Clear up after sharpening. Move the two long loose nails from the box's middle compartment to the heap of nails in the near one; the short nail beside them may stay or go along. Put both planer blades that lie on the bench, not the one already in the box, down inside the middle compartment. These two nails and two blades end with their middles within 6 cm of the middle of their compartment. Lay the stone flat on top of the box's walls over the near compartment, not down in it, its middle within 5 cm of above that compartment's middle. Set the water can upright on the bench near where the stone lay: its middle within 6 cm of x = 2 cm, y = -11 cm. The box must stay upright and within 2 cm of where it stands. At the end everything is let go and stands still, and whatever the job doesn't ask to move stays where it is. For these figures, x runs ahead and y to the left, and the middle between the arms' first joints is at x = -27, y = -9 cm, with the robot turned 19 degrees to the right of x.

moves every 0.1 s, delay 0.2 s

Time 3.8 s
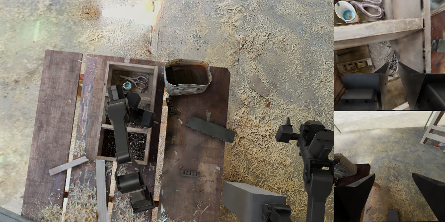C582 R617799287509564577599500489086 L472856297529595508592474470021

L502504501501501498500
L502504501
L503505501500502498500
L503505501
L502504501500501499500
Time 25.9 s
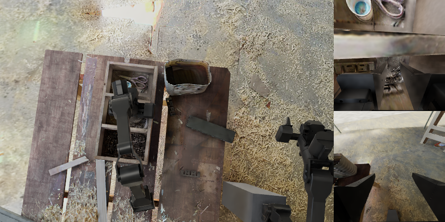C582 R617799287509564577599500489086 L469863302519598508598482490018

L496499498504499499500
L497499499504499500500
L496499499505499500500
L497499500503500500500
hold
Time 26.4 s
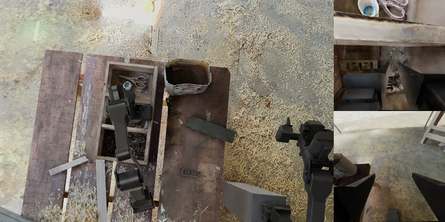C582 R617799287509564577599500489086 L467863301519597516598482491018

hold
hold
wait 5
L501501501498501499500
L502502502496503499500
L503502502494504500500
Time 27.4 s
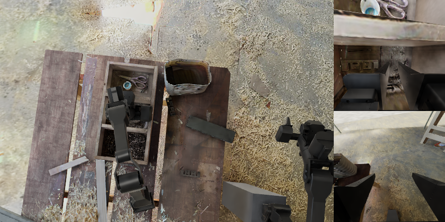C582 R617799287509564577599500489086 L467862301520597517598482490018

L503502502494504500500
L501503502496503500500
L501505501497502500500
L501505502
L501503502499501500500
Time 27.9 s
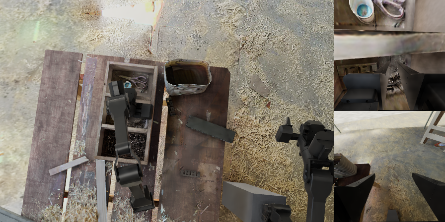C582 R617799287509564577599500489086 L468864302521597508597480486018

L500504501
L500504501
L500504500
L500504499
L500503500
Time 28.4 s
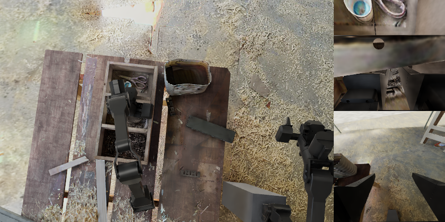C582 R617799287509564577599500489086 L468865303521597507597480485018

L500503500
L500502500
L501503500
L500503500
L500503499
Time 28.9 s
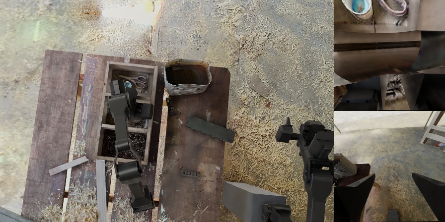C582 R617799287509564577599500489086 L468867303521597507597480485018

L500500500
hold
hold
hold
L500501500
L499502500
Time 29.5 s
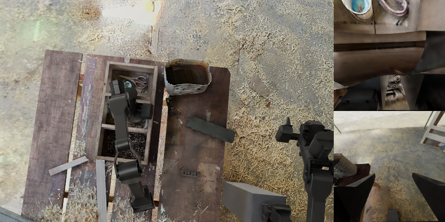C582 R617799287509564577599500489086 L468867303521597506597480485018

L499502500
L499502500
L499502500500500500495
L499502500500500500495
L499502500500500500495
hold
L501502499500501500495
L501502499500501500495
L501501500500500500496
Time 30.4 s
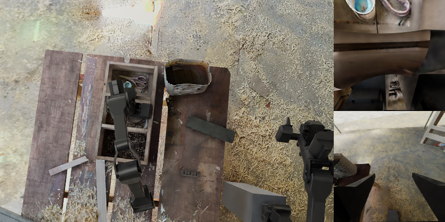C582 R617799287509564577599500489086 L467867303521598507597480486007

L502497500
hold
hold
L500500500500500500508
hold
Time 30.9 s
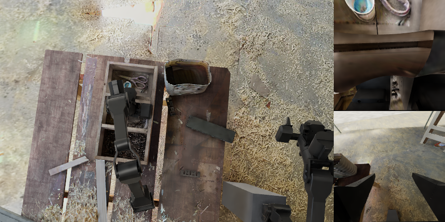C582 R617799287509564577599500489086 L467867303521598507597480485002

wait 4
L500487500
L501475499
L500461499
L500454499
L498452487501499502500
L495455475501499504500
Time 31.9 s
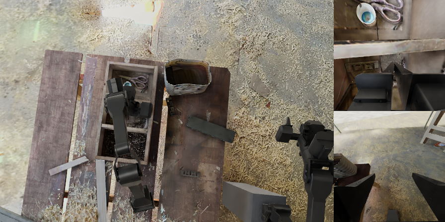C582 R617799287509564577599500489086 L467856303521598507597480485000

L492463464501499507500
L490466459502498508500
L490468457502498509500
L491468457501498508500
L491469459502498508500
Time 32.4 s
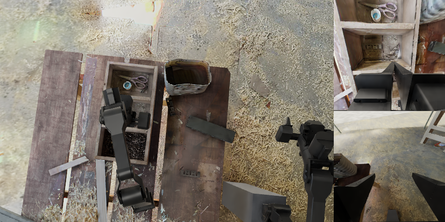C582 R617799287509564577599500489086 L464835289511599510599490487000

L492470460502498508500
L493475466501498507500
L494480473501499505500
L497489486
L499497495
